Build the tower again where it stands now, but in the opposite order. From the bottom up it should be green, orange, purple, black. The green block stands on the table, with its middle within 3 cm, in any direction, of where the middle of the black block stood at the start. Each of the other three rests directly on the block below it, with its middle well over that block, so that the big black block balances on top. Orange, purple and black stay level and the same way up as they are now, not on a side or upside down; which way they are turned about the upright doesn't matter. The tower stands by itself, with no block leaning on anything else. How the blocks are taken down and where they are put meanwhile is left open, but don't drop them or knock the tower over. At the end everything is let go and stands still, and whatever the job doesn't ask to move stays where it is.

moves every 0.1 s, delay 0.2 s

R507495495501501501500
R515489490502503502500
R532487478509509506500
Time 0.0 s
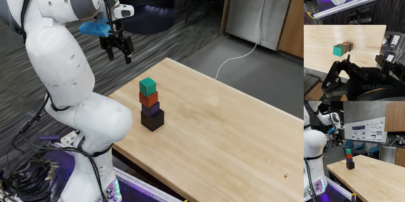C540 R471685517516597481425525562089e446577418

R546487467515515511500
R553492459517516512500
R554498455518515510500
R540506462513510506500
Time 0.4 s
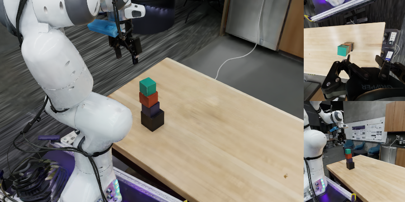C540 R480683514508599486431515571089e445577414

R527512470509505503500
R512511482506501501500
R504507490504500500500
R501503494503499500500
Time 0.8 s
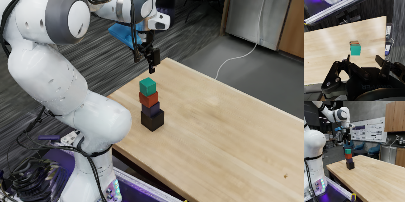C540 R493684504500600497439503579089e442579405

R500501495
R500501495
R500501495
R501501495
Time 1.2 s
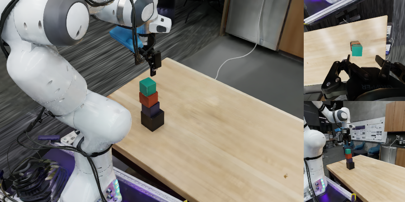C540 R494685503500600498439502579089e442579404

R501500496
R501500498
hold
hold
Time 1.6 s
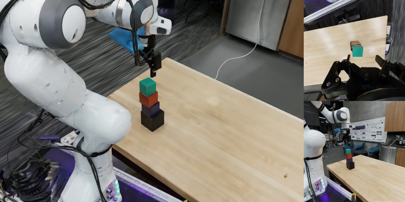C540 R494685502500600500439500579089e441579402

hold
hold
R502511497
R504522493
R505534491499499500500
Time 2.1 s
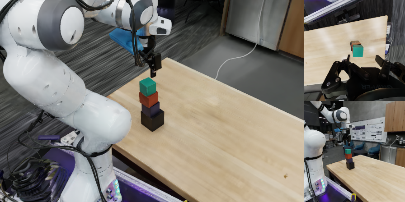C540 R494685502500600500439500579089e440580402

R505541490499498500500
R504538494
R503532497
R502520500
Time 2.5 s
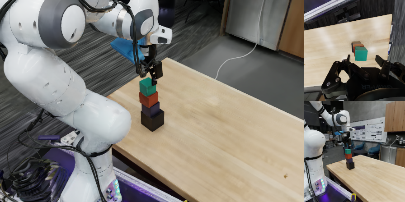C540 R495693499501600501438500578089e441579403

R502510501
R502504502
R502502502
R502501502
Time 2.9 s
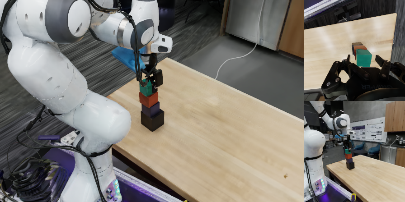C540 R495699498500600500438500578089e443578406

R502501502
R502501502
R502501502
R502500502
R502499502
R501499502
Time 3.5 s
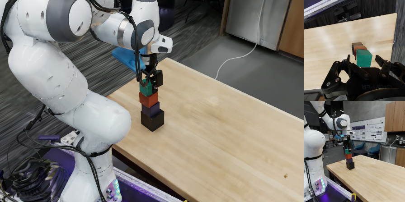C540 R495700498500600500437500578089e444578407

hold
hold
hold
hold
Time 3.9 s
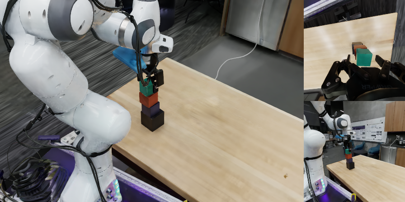C540 R496700499500600500437500578089e444578408

hold
R499499499500500501460
R499499499500500501460
R498499499500500501460
R498499499500500500460
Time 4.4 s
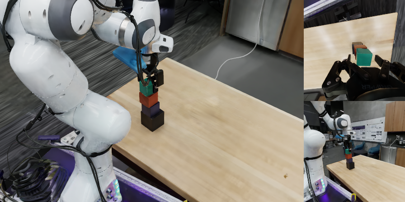C540 R496700499500600500437500578075e444578408

R498499499500500500460
R498499499500500500460
R505487498500500500460
R512476498500500500460
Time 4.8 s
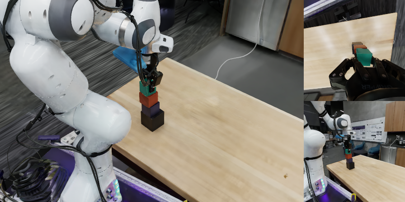C540 R496700499500600500437500578045e444578407

R539470497500499500460
R564469495
R582490493500497500490
R590511492499497500490
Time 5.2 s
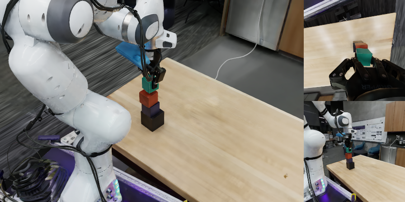C540 R500694499500600500437500577045e445578407

R583542495498496501490
R576565500498495500490
R560583503498495500490
R548593503498495500490
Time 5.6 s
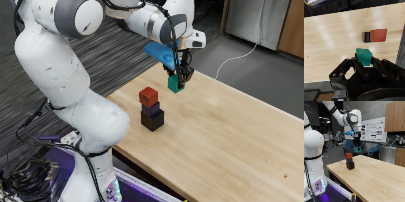C540 R524695495500600501435499576045e453577415

R534592504499497500490
R525588505
R516575506
R512564505
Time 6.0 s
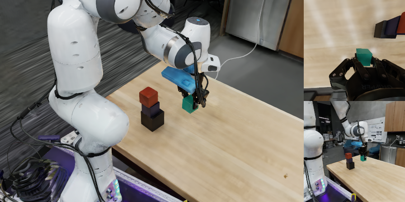C540 R537723495500600499432500573045e473579436

R509547505
R507534505
R505519506
R504509505
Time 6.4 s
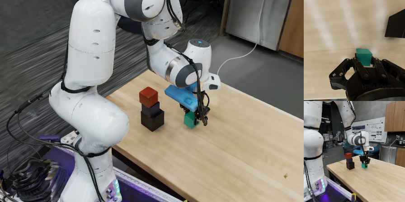C540 R539738494499600498431501573045e483585447

R503504504
R502502504
R502502503
R501502503
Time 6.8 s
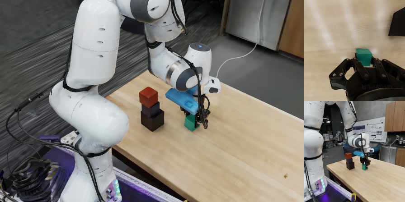C540 R539741495499600498431501573045e485587450

R501502501
R500502500
hold
hold
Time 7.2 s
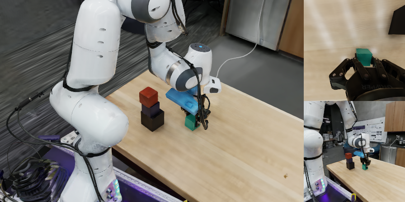C540 R540742496500600500432500573045e486587450

hold
hold
hold
R499499499500499500540
R499499499500499500540
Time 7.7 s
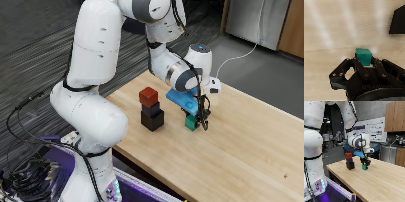C540 R540742496500600500432500573045e486587450

R498487499500500500540
R498475499500500500536
R491451499499499500527
R484430498499499500517
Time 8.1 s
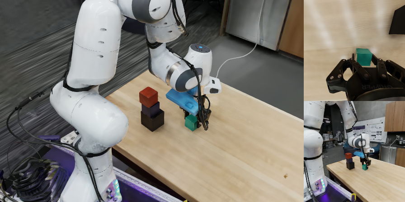C540 R540741496500600501431500573071e484586448

R470416497499498500508
R459410496
R444415494499499500500
R434421493
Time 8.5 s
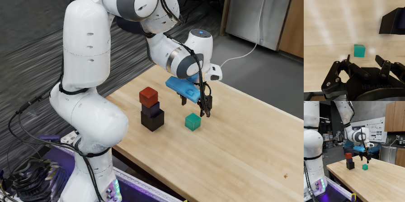C540 R537722499499600501429499570089e474580438

R425434492498499499500
R420444492
R421463492
R423478492
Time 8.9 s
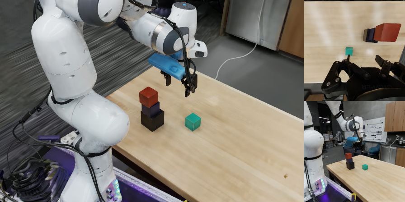C540 R517702500498600501426498568089e456576420

R442497491
R460511491
R479511492500503500500
R491507496500503500500
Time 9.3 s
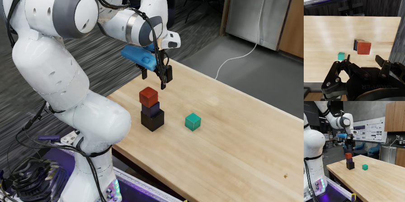C540 R498699499500600499426500567089e446577410

R496501499501503500500
R497497502501503499500
R497497502501503499500
R497497502501503499500
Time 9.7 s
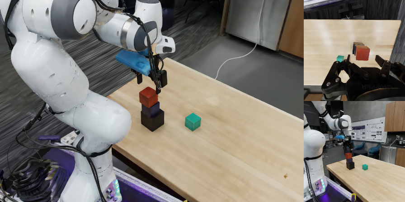C540 R497701498499600499426500567089e445577408

R497497501
R498497500
R499498499
R500499498
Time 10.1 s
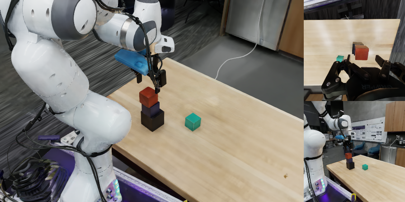C540 R496701499500600500427500569089e445578408

R501499498
R502500499
hold
hold
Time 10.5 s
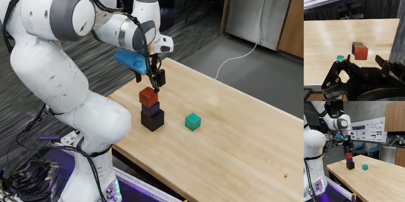C540 R496700499500600500428500569089e445578407

hold
hold
hold
hold
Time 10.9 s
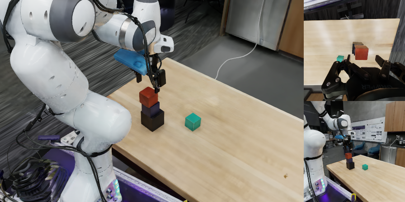C540 R496700498500600500428500569089e445578407

R500514500
R500528500
R500535500
R500538500
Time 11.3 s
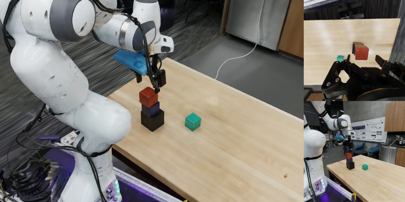C540 R496701498501600500427500569089e445578408

R500527501
R501516502
R501507503
R501502503
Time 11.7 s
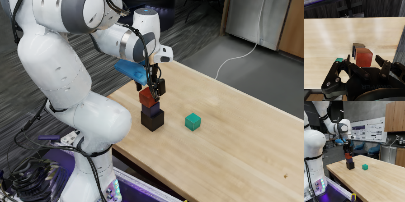C540 R496710498500600500427500569089e449576413

R501501503
R501501503
R501501502
R501501502
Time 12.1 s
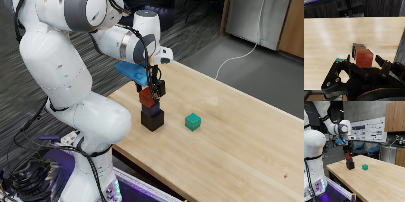C540 R496711498500600500427500569089e450576414

R501500502
R501500502
hold
hold
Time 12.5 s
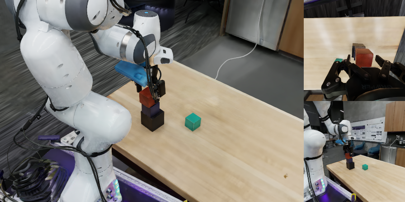C540 R496712498500600500427500569089e450576415

hold
hold
R501499499
hold
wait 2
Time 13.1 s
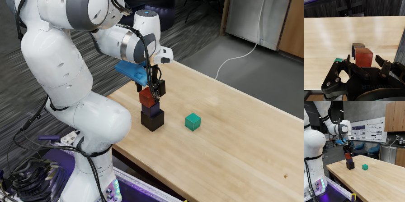C540 R496712499500600500427500569089e450576416

hold
R500499499500499500460
R500499499500499500460
R500499499500499500460
R500499499500499500460
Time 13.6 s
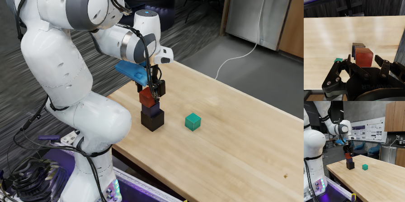C540 R496712499500600500428500569080e450576416

R500499499500499501460
R500499499500499501460
R498487503500499501460
R497475507500499501460
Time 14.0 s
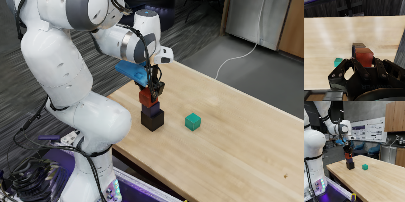C540 R496712499500600500427500569051e450576415

R491473528500500500460
R484475548
R477498566500503501490
R472521577499504502490
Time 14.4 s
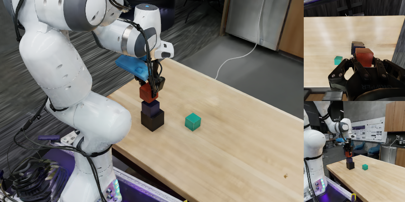C540 R496707502501600500427501568051e450576416

R473550577498505503490
R477570575499505503490
R482581563499505503490
R485584551499504504490
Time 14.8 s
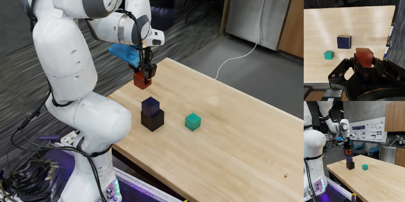C540 R490708521503600501428502570051e456577429

R489575536499504503490
R492565526500503503490
R495549517
R496536511
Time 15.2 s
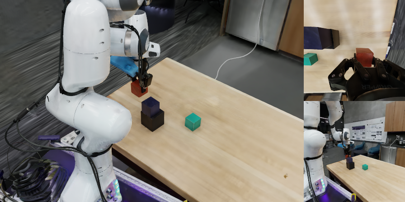C540 R486732534500600499430501572051e470584453

R497521507
R497512505
R497506504
R497504503
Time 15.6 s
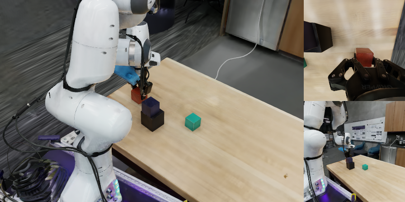C540 R486740536499600499431500572051e475589461

R496504503
R496504502
R496504501
R498504500
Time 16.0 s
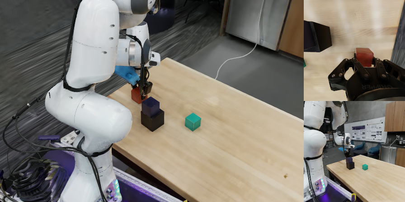C540 R486740537499600500431500572051e475589462

R499502500
hold
hold
hold
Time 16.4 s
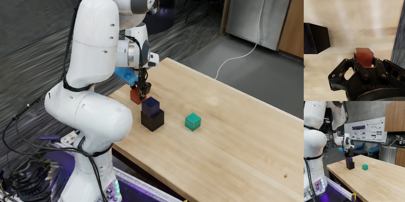C540 R485741537499600500431500573051e475590462

hold
R500499500500500500538
R500499500500500500538
R501486499500500500538
R501473498500500500530
